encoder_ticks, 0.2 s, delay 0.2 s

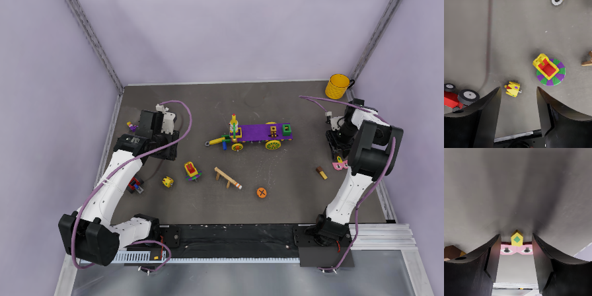R joints -19 116 80 -53 -1 -30, 320 -436 15, 2 0 -100, 20 -98 0, 41. L joints -15 66 60 -50 0 -1, 267 238 171, 54 -14 -83, -24 -97 0, 46. Camera -162 12 954, 49 4 -87, 0 -100 -4
1832,3371,2963,1447,2039,1701,41,1876,2801,2734,1483,2042,2042,46

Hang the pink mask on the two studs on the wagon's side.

1832,3371,2963,1447,2041,1702,0,1876,2801,2734,1483,2042,2042,46
